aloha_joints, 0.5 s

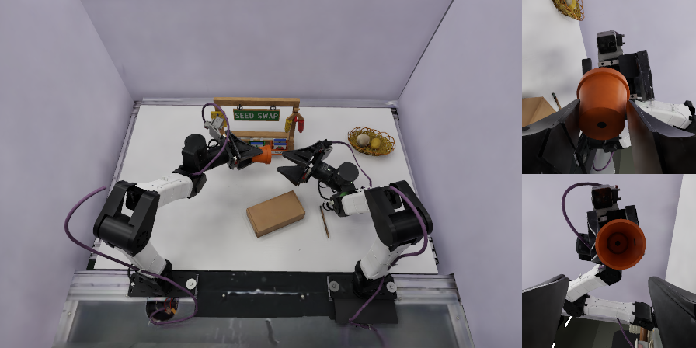R joints 16 100 31 79 -42 98, 327 -64 219, 51 85 12, 2 13 -99, 83. L joints -22 96 46 45 40 -73, 354 25 220, 47 -88 -7, -18 -17 97, 49. Camera -149 10 974, 50 0 -87, 1 -100 1
[-0.389, 1.671, 0.811, 0.786, 0.705, -1.282, 0.54, 0.276, 1.746, 0.546, 1.378, -0.741, 1.713, 0.91]

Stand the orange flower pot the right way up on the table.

[-0.394, 1.667, 0.787, 0.837, 0.700, -1.281, 0.37, 0.284, 1.756, 0.523, 1.378, -0.723, 1.708, 0.92]
